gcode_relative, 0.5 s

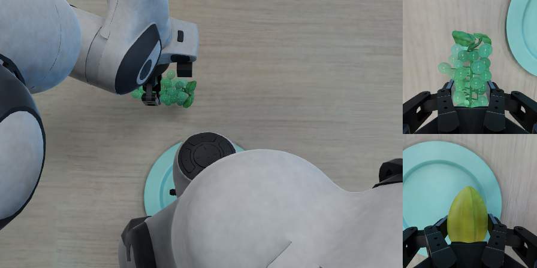R 330 -1 78, 0 0 -100, -100 -3 0, 52. L 581 103 94, 1 0 -100, -100 1 -1, 44. Camera 150 1 930, 37 1 -93, 2 -100 0

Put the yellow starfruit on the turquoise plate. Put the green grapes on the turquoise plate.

T1 G91 G1 X1.3 Y6.7 Z-29.4 A0.1 B0.2 C-0.2 S12.0
T2 G91 G1 X0.0 Y-0.3 Z0.0 A0.0 B0.0 C0.0 S4.2
